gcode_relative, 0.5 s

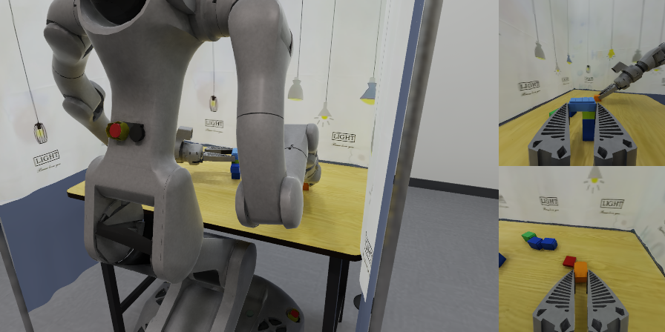R 470 -212 29, 76 13 -64, 17 -99 0, 28. L 490 68 84, 33 -94 -5, -94 -33 0, 65. Camera -604 -440 529, 86 35 -38, 37 -93 0

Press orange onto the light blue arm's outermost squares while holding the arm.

T1 G91 G1 X11.1 Y29.5 Z47.8 A1.8 B0.4 C3.1 S0.0
T2 G91 G1 X0.0 Y0.0 Z0.0 A0.0 B0.2 C0.0 S24.4
